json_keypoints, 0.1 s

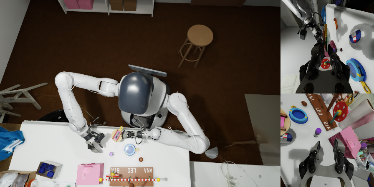R 427 -205 138, 53 72 -45, 82 -30 49, 45. L 285 -68 127, 28 -95 -13, -4 13 -99, 6. Camera 328 77 1340, -31 -8 -95, -25 97 0
{"right": {"points": [363.5, -291.2, 191.8, 400.3, -194.8, 122.4, 453.9, -214.5, 154.2]}, "left": {"points": [251.8, 46.4, 142.8, 284.4, -66.2, 114.1, 285.5, -69.5, 139.6]}}

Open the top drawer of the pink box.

{"right": {"points": [364.9, -295.5, 178.2, 413.8, -198.0, 118.2, 465.1, -228.6, 146.9]}, "left": {"points": [251.8, 46.3, 143.1, 284.5, -66.6, 117.0, 285.4, -69.1, 136.8]}}
